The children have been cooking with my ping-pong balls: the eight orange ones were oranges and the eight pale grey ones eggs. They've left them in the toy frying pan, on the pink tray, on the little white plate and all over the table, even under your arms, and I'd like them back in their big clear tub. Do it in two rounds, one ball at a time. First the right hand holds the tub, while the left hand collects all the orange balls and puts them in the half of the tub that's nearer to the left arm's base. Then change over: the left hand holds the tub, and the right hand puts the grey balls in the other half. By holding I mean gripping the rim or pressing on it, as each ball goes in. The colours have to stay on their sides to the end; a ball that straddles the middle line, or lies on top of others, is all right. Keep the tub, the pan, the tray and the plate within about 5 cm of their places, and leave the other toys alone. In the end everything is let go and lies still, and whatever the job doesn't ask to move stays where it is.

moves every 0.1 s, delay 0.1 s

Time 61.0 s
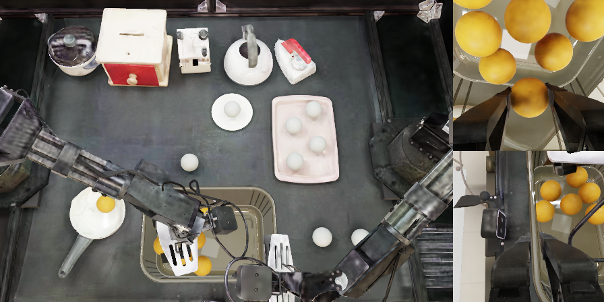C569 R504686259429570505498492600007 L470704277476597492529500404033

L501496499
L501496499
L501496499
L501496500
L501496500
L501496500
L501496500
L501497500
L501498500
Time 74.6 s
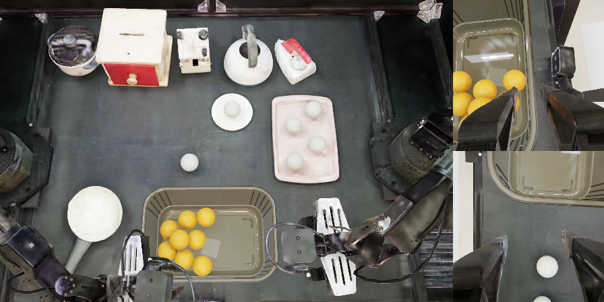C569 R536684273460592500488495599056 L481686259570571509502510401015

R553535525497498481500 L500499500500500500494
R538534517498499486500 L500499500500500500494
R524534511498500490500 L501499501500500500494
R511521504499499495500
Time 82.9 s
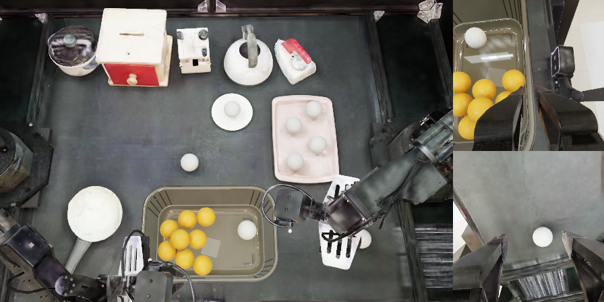C569 R553685280505600499524500597056 L481686259570571508502510401007

R554542500501503503500
R540542502502502502500
R522530504
R510517504
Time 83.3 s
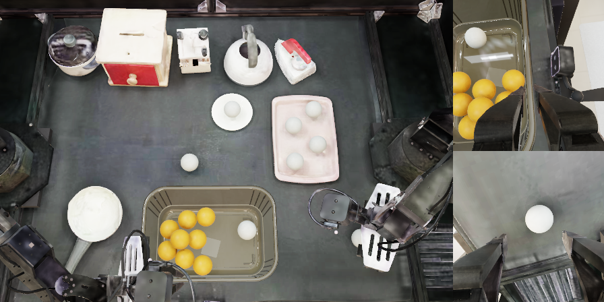C569 R570696280500600498528502596056 L481686259570571508502510401007

R504509504
R503507504
R503507504
R503507504
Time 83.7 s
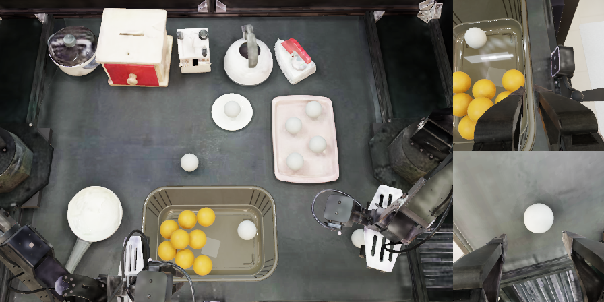C569 R572698280499600498528502596056 L481686259570571508502510401007

R502506503
R502504502
R502502501
hold
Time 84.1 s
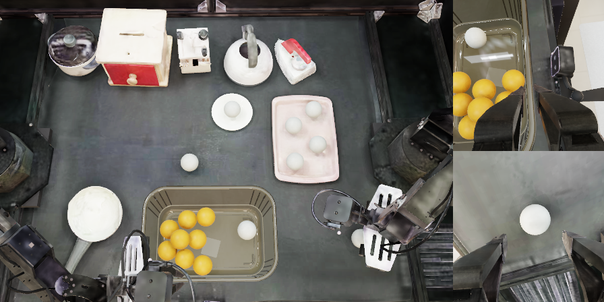C569 R572699281500600500528500596056 L481686259570571508502510401007

hold
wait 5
R500515501
R501529501
R500534500
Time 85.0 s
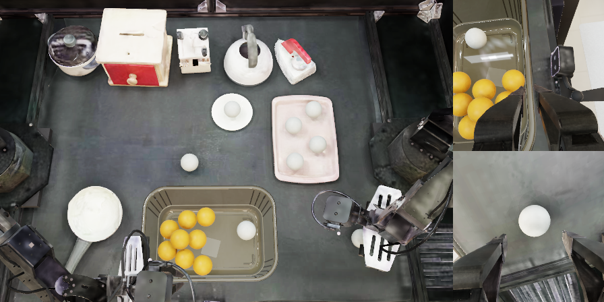C569 R573702281501600500528500596056 L481686259570571508502510401007

R499531500
R499519500
R499508500
hold
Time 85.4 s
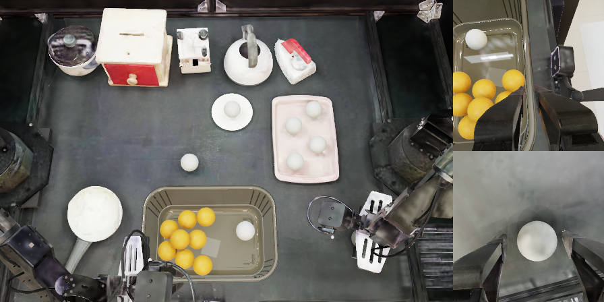C569 R573712281501600500528500596056 L481686259570571508502510401007

hold
hold
hold
R499500501500500500465
R499500500500500500465
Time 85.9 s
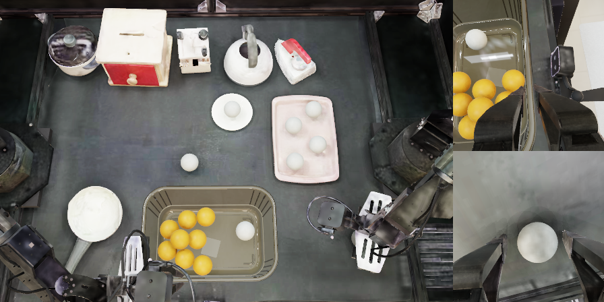C569 R573712281500600500528500596044 L481686259570571508502510401007

R496487501500500500468
R492474500499500499481
R472457497498502498481
R455448496497503498481
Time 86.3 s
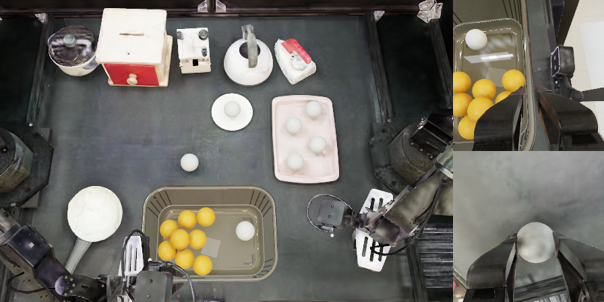C569 R570706281503600501528499596032 L481686259570571508502510401007

R443446496496504497490
R439447495496505496490
R437449495496505496490
R436450495496505496490
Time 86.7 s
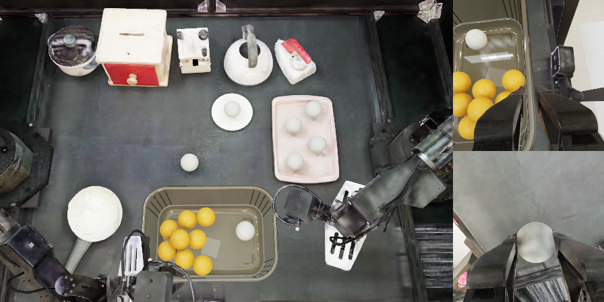C569 R553690280507600498533500594032 L481686259570571508502510401007

R432456495495505496490
R429461495495504496490
R430478495495505497490
R433493495495505497490
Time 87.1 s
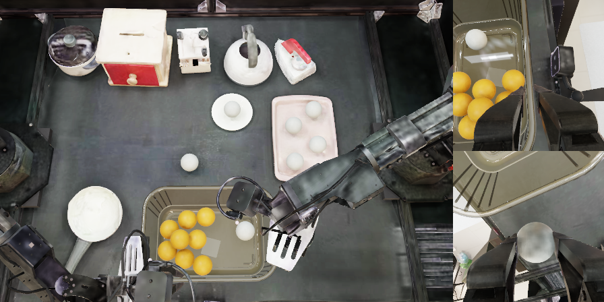C569 R529678277514599494539500592032 L481686259570571508502510401007

R450523494495504497490
R464543494495504498490
R481552494495504499490
R490550493495503500490
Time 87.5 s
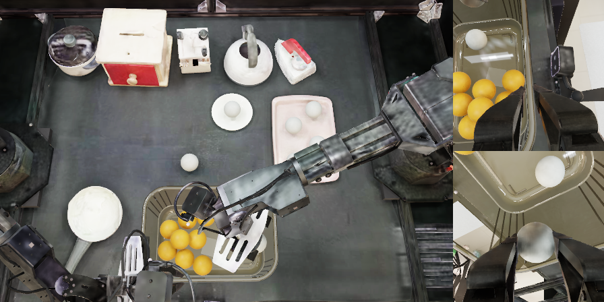C569 R513692275520597488546501589032 L481686259570571508502510401007

R497539495496501501490
R499529497
R499512498
R498501499
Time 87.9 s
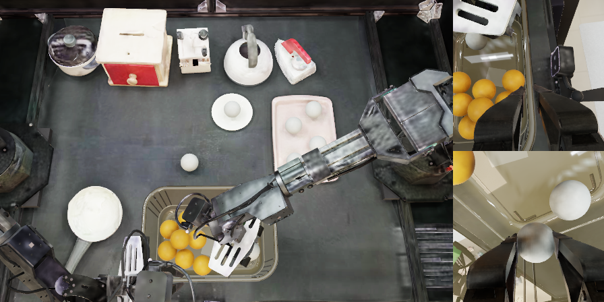C569 R513705274520597486547503588032 L481686259570571508502510401007

R498495499
R498495499
R499494499
R499494499
R499495499
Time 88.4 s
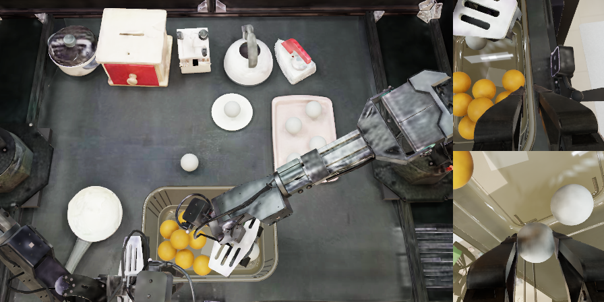C569 R513706274520597486547503588032 L481686259570571508502510401007

R499494499
R499494499
R499495499
R499496500
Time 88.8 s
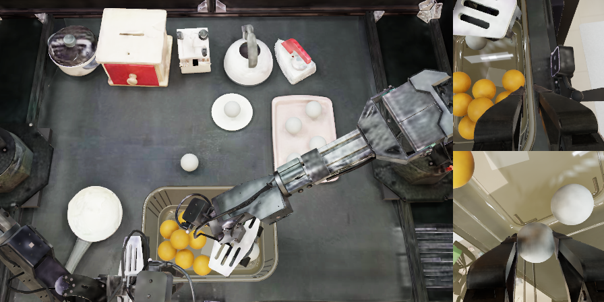C569 R513705274520597485547504588032 L481686259570571508502510401007

R499497500
hold
hold
hold
R500500500500501499518
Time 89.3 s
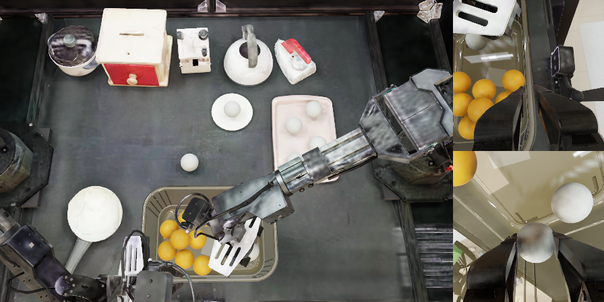C569 R513705274519597485547504588032 L481686259570571508502510401007

R500500500500501499518
R499499499500501500513
R498499499
hold
